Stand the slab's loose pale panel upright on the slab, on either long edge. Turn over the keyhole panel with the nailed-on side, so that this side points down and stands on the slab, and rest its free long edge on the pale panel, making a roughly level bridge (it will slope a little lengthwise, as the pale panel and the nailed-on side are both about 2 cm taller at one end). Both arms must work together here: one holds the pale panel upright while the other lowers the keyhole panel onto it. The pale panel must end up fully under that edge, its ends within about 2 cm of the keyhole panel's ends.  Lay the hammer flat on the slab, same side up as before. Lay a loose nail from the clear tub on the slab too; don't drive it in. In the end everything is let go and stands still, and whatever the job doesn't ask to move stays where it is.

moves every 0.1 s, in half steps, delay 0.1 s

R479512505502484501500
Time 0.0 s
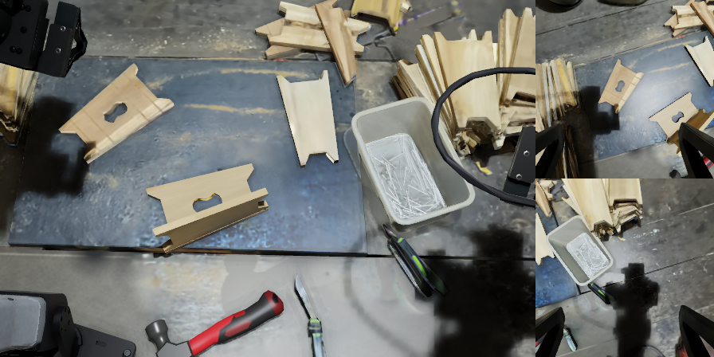C567 R571631304514588544595500469098 L438630345511587548596503472098

R462526510503468504500
R444534514504452504500
R433526522510444503500
R429520525514440503500
R428520527516438504500
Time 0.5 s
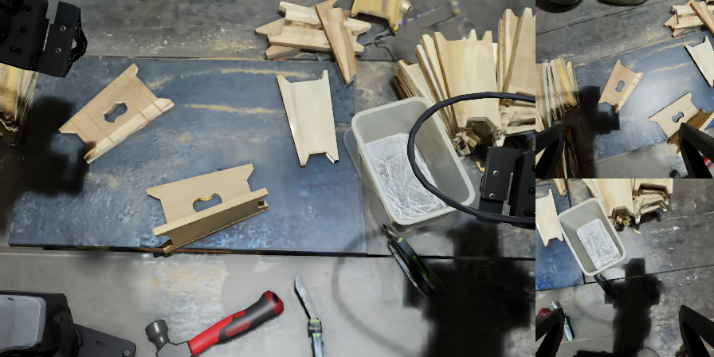C567 R564638304503590543599503487098 L438630345511587548596503472098

R428522527516438504500
R427522526515436505500
R425522525517436506500
R426520523517438506500
R426524523516438508500
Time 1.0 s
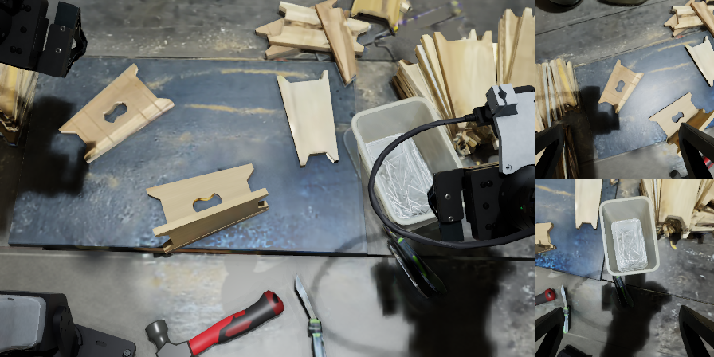C567 R552646307485589544597506522098 L438630345511587548596503472098

R426522523514438507500
R425526525513438509500
R426530523512438508500
R425532521511438510500
R426530519513438511500
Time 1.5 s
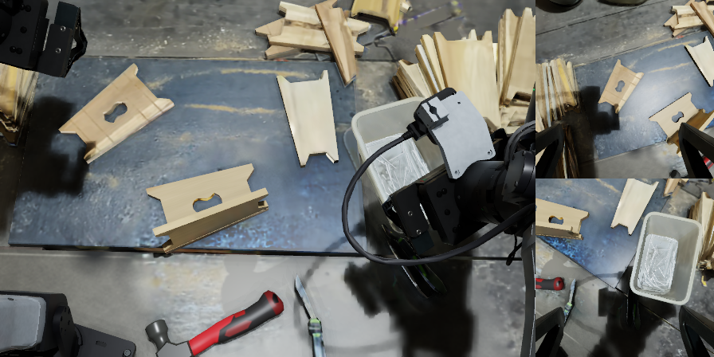C567 R539653311466586537581507558098 L438630345511587548596503472098

R424530518513438511500
R424532518510438512500
R423532515510438512500
R426532514510440512500
R425530512510440512500
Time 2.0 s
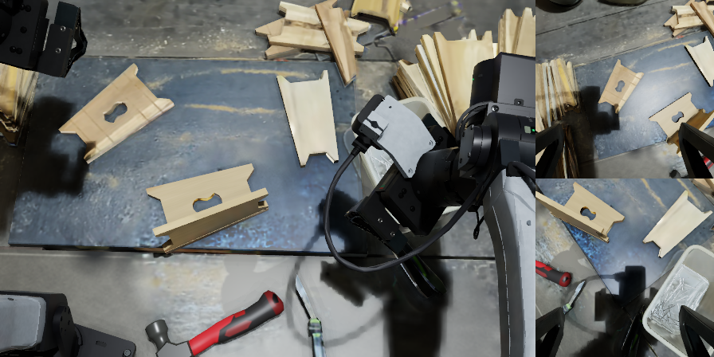C567 R528660314453584526557507582098 L438630345511587548596503472098

R425530512509440513500
R425530512509440513500
R427526513509440513500
R425518516511440514500
R427516517513440515500
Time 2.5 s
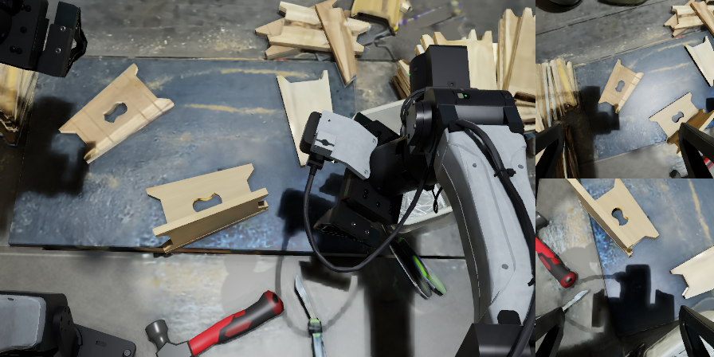C567 R516670316444583507524508597098 L438630345511587548596503472098

R426518514510440516500
R428520509508442515500
R445508502504458513500
R451506496503462513500
R454504493500464513500
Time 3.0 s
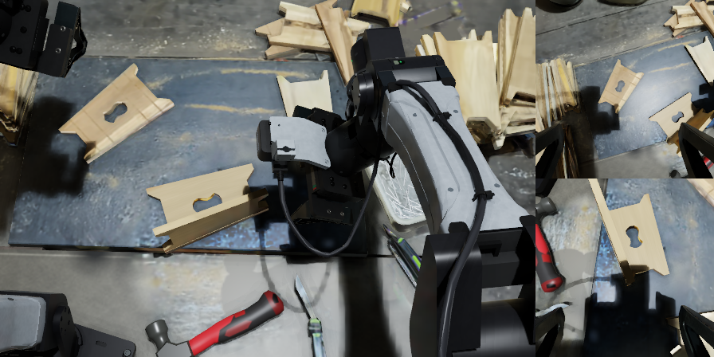C567 R505676320442581493491502600098 L438630345511587548596503472098

R453508497498464513500
R462506490495472511500
R469502487493476510500
R471496486493480510500
R469498487493480510500
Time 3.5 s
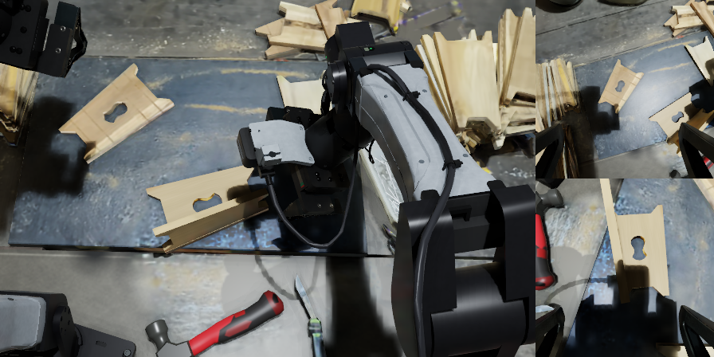C567 R500679322442580485473498596098 L438630345511587548596503472098

R470500485491482509500
R470500485491482509500
R471500486491484509500
R473500487491484509500
R479496485489488508500
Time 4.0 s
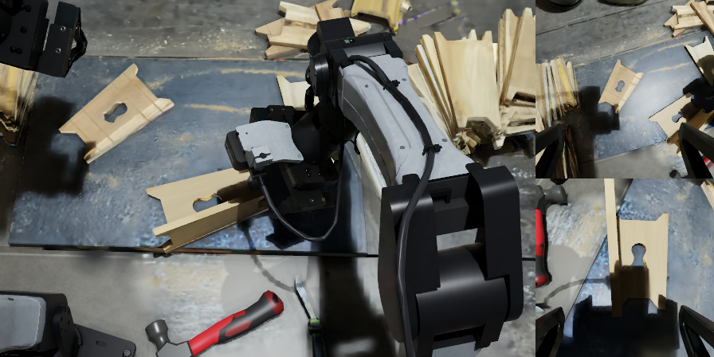C567 R496681322443580481464497593098 L438630345511587548596503472098

R483494485489492508500
R487490482490496506500
R487490482490496506500
R487490482490498506500
R487490482490498506500
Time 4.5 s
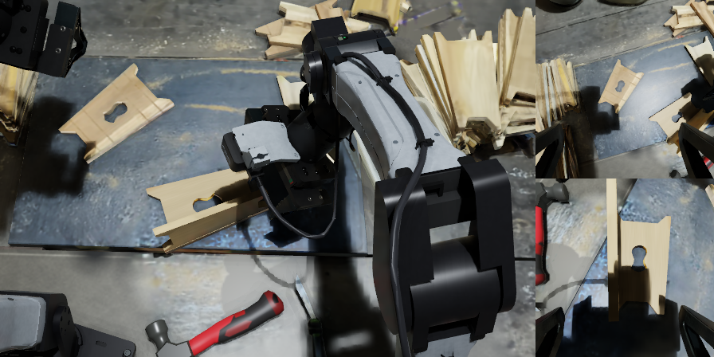C567 R495682322444580479461497592098 L438630345511587548596503472098

R488492483490498506500
R492494489493498505500
R496496494
hold
hold
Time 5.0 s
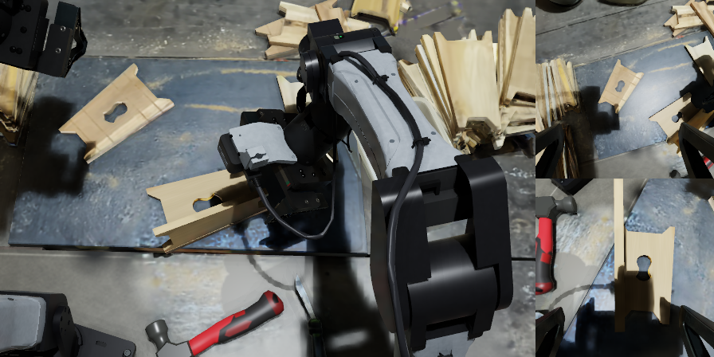C567 R494680320441577475460499591098 L438630345511587548596503472098

hold
hold
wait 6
R483524494500500500460
R465546485498502499460
R457556479498502499460
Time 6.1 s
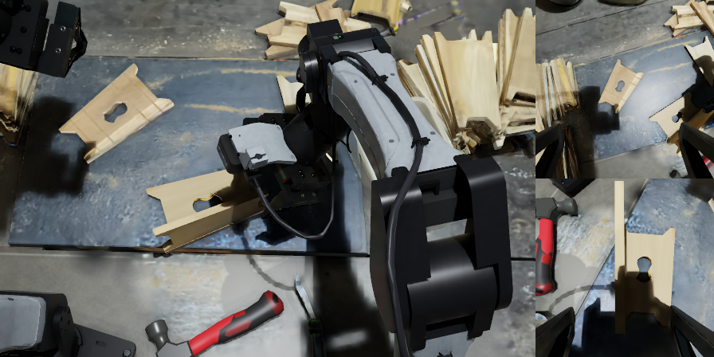C567 R493681320441577474459499591070 L438630345511587548596503472098

R459556479497502501471
R470540492499506502480
R480530499501506503494
R488520501500506500500
R491514500
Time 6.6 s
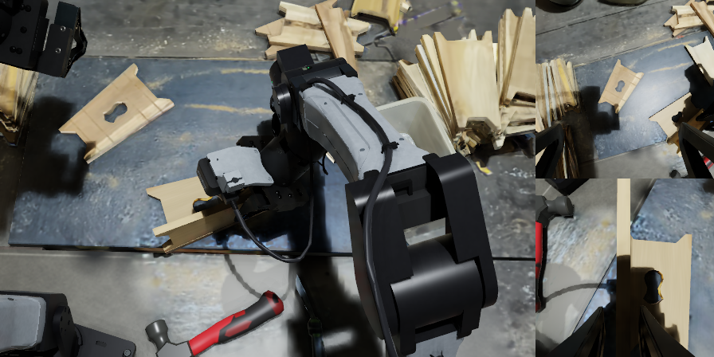C567 R487689316442577473458500591031 L438630345511587548596503472098

R495510497
R497510496
R498510495497504501469
R499510493496504500469
R499508493497502501488
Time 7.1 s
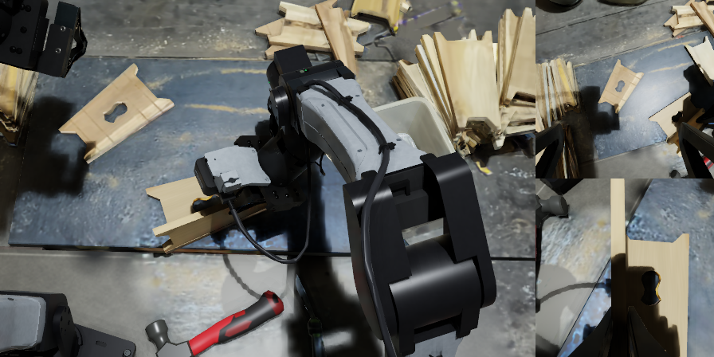C567 R486689317441577474459499591011 L438630345511587548596503472098

R501506494498502499491
R501506494498500499491
R501506494498500499491
R496468498499500502491
R492428503
R481408511502504505491
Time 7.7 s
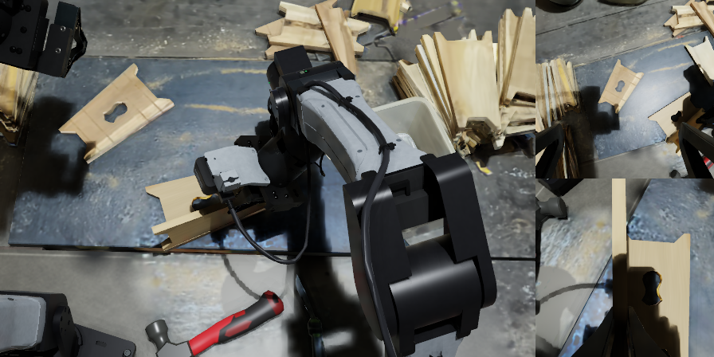C567 R486689317441577474460500592010 L438630345511587548596503472098

R471394526504506509491
R464396531506508514491
R462394532507508517491
R460398531506508519491
R458400530505510518491
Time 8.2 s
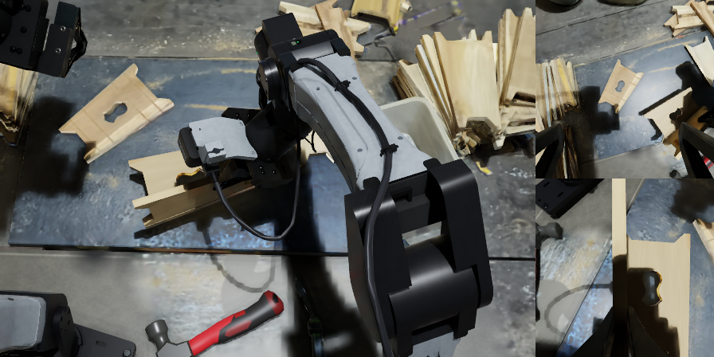C567 R481677322438575478463497593010 L438630345511587548596503472098

R457404532505510518491
R457408532505510518491
R469432522502506514491
R480454513499504511491
R491470504498502508491
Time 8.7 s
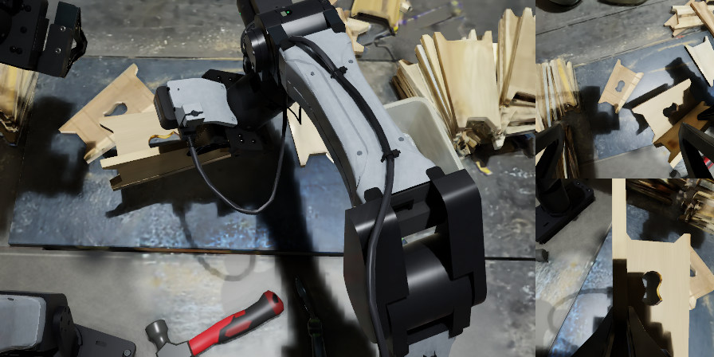C567 R474665328432571483468491594010 L438630345511587548596503472098

R494474504499502506491
R493470505503500508491
R493470505503500508491
R495474506504500506491
R496482504
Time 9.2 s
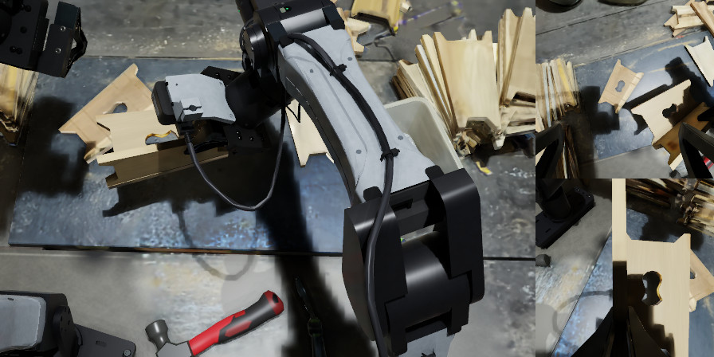C567 R474663328431570483469492595010 L438630345511587548596503472098

R499490502
R501496503
hold
hold
hold
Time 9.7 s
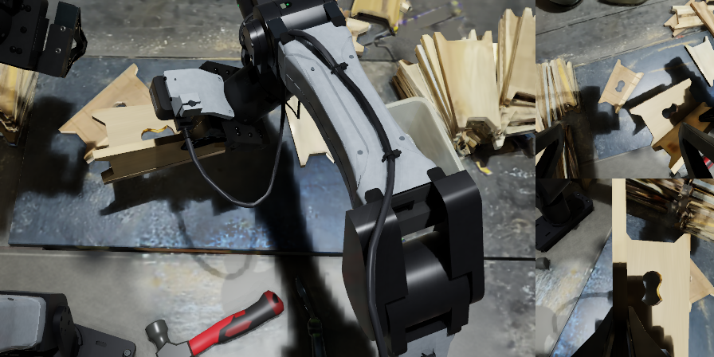C567 R473661328430569483469491595010 L438630345511587548596503472098

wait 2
R502500501468532493491
R500500500436562486491
R500500500410588480491
R500500500396600475491
R500500500390608474491
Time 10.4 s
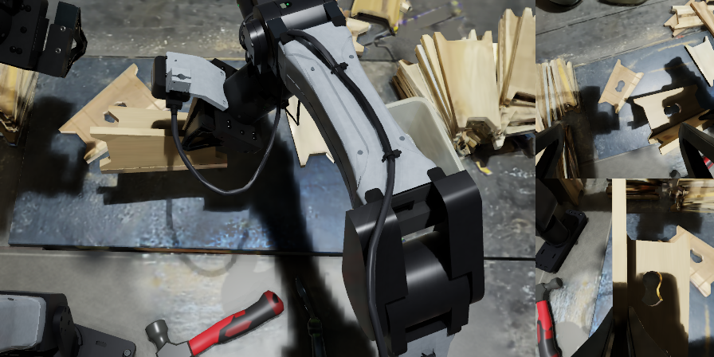C567 R473661328430569483496519598010 L438630345511587548596503472098

R500500500386612472491
R500500500384612473491
R500500500384614473491
R502500501384614473491
R500502500382614472491
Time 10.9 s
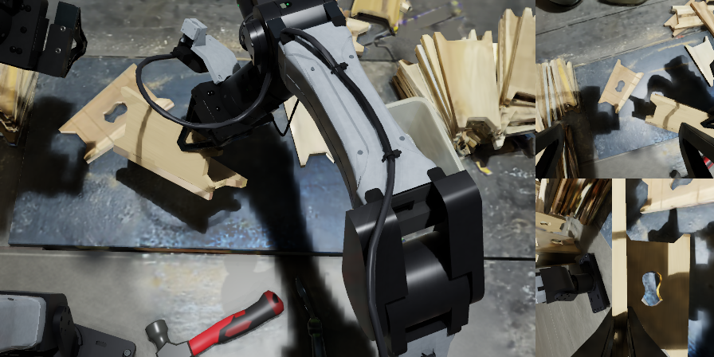C567 R473661329430569483561570537010 L438630345511587548596503472098

R503502499383612471491
R501502498385612472491
R502502501385612472491
R501502503385614472491
R501502503385614472491
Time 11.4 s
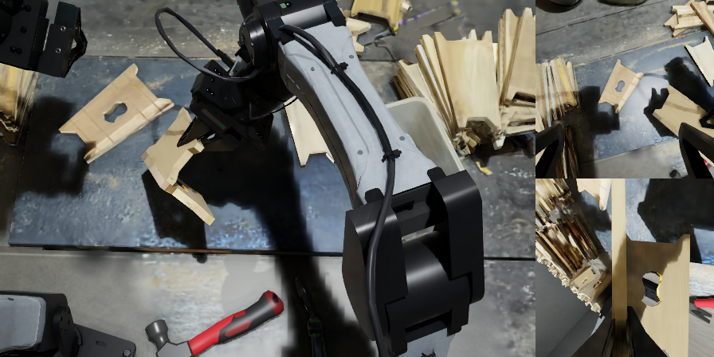C567 R473662329430569482568556452010 L438630345511587548596503472098

R501502503383614471491
R488516521419584484491
R472532538452556498491
R467554544481532506491
R467576539492518507491
